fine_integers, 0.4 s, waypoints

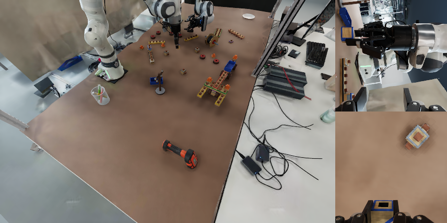R 338 -98 122, 14 -2 -99, -42 90 -8, 32. L 312 105 197, -35 -93 11, -8 15 99, 55. Camera 821 -1087 765, -29 48 -83, 87 49 -2
33781,-9794,12151,-6558,29321,-743,3176,31239,10517,19671,14177,-3530,-1842,5479

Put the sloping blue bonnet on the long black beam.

25587,-5413,12687,-10622,27387,-902,0,28252,6944,14994,15673,-6365,-3076,5414
